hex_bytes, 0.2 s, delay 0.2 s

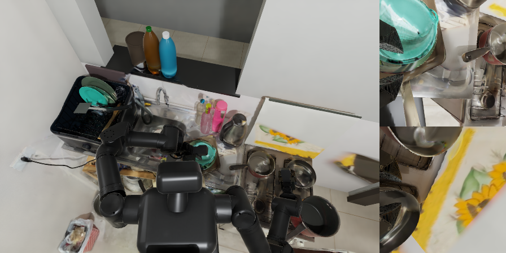R 640 1280 409, 39 57 72, 89 -43 -13, 36. L 82 1180 422, 48 88 0, -10 5 -99, 36. Camera 1323, 1 87 49, 100 -2 0

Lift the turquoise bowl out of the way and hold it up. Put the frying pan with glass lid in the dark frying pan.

7737EB8C78207DD7E99BE7AA7ED8E47DE7FA80A9CB
